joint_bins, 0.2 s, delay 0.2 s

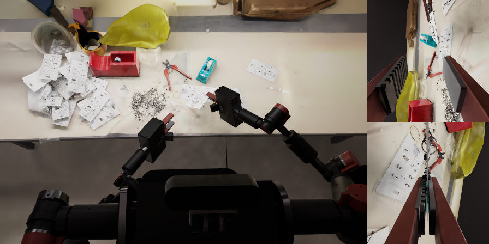R joints 131 -69 -137 -96 38 51 -73, 466 -72 100, 63 57 -52, 49 23 84, 2. L joints -63 -87 157 -134 47 52 55, 344 86 166, 77 -53 -36, -43 -2 -90, 34. Camera 17 50 1187, 30 -1 -95, -2 -100 0

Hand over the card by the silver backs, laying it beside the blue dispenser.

141 137 118 155 153 107 93 0 131 124 126 127 125 127 134 126
